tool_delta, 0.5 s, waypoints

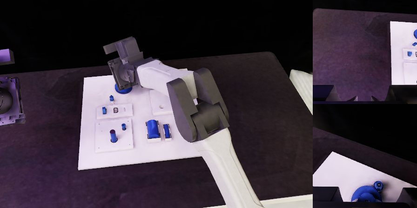R -121 697 740, -40 61 68, 86 -1 51, 30. L -340 538 444, -14 77 62, 98 0 21, 25. Camera 731, -1 73 68, 100 1 0

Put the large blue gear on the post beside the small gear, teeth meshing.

R497504502499492502470 L500500500500500500501
